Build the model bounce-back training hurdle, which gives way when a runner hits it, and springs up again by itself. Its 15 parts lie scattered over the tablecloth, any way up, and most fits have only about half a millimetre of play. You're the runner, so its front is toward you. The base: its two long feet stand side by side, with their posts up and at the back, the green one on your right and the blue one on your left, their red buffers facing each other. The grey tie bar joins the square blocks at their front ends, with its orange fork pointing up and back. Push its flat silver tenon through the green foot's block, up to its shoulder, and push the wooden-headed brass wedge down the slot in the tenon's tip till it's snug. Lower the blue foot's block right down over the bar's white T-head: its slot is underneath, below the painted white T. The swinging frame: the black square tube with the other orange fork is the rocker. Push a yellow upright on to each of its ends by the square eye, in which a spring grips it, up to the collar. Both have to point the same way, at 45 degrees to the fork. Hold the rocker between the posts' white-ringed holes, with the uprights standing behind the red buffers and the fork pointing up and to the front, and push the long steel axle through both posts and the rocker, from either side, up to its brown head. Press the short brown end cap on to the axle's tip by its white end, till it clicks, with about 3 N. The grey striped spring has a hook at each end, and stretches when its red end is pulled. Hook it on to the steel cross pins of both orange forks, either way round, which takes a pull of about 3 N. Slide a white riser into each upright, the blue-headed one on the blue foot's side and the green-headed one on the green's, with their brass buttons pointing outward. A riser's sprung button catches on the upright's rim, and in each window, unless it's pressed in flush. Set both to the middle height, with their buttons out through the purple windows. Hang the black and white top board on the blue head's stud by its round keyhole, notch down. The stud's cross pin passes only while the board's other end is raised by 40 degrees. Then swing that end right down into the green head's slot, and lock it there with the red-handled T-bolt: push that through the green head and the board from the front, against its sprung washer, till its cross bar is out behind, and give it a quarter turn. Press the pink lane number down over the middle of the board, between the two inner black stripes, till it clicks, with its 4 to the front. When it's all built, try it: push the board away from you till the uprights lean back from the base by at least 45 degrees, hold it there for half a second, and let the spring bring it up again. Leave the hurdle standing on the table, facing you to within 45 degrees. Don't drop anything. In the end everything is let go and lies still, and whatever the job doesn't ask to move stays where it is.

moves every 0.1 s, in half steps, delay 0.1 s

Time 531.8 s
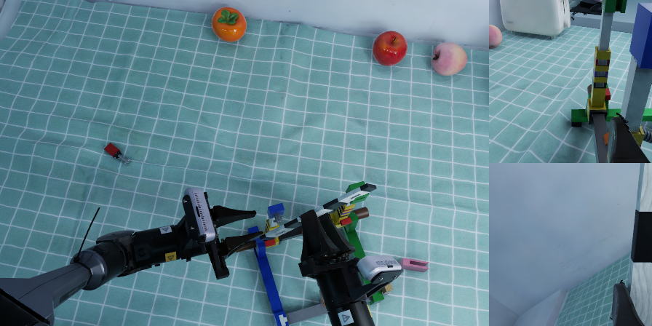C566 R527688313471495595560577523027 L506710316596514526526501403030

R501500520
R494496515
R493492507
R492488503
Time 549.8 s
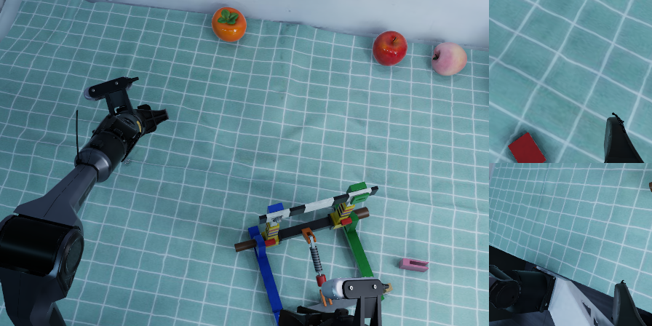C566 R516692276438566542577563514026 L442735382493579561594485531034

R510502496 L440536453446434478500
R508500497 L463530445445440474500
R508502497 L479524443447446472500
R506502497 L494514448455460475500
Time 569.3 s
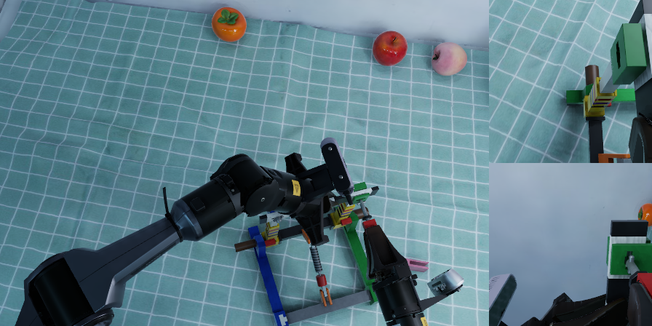C566 R550701311474494596497600506009 L536700322564574517525501403006

R500498500
R500498502
R501498504
R501500504
R501500504
hold
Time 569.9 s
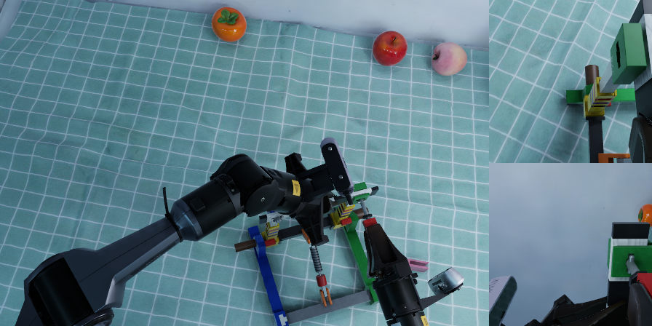C566 R550701312474494596497600505009 L536700322564575517525501403006

hold
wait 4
R498498502
R496498503
R497498505
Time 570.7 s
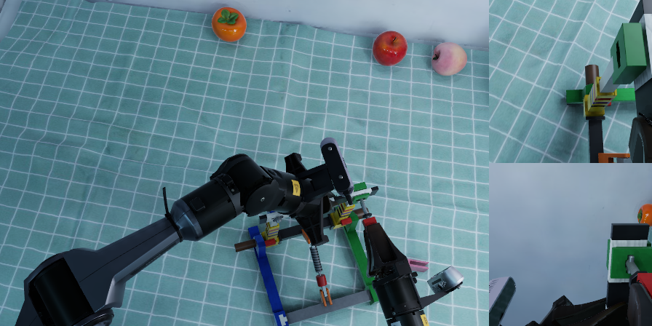C566 R550701312474494596497600505009 L536700322564575517525501403006

R497498505
R497498507
R497498507
R499498506
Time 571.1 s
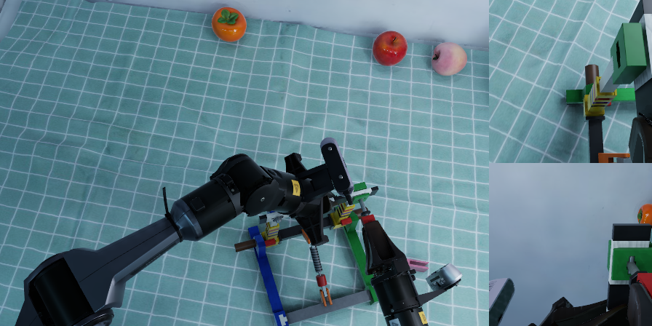C566 R549701313474494596497600505009 L536700322564575517525501403006

R499500508502500502492
R498500511
R496498513
R496500513
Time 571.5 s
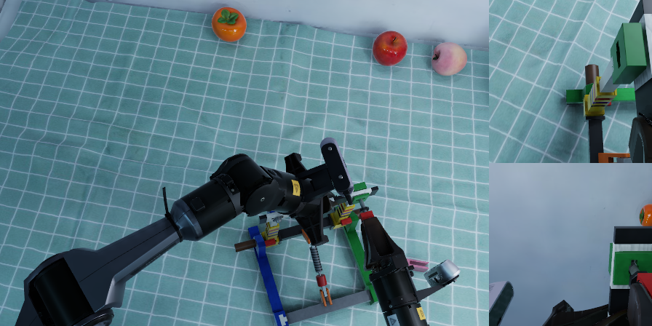C566 R549701315474494596497600506009 L536700322564575517525501403006

R496504513
R498504512
R498504512
R499504508
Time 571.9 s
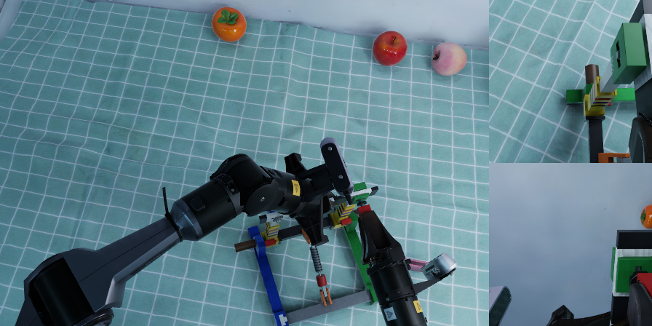C566 R548701318474493596497600506009 L536700322564575517525501403006

R499504504
R500504500
R500504500
R500504498
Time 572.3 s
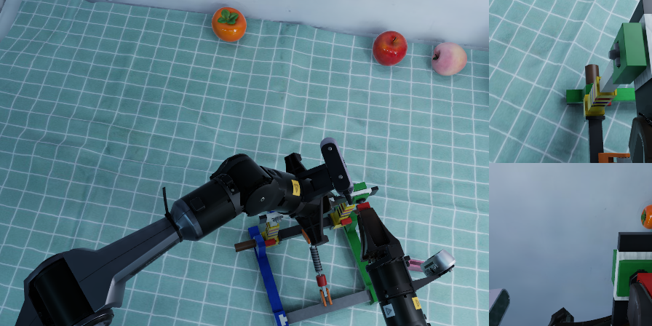C566 R548701319474493596497600506009 L536700322564575517525501403006

R500504498
R500504498
R500504498
R500504498
R502504500
R502504500
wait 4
R500502502
R499502504
R499500504
R497500507
R497500507
R497500507
R499500504
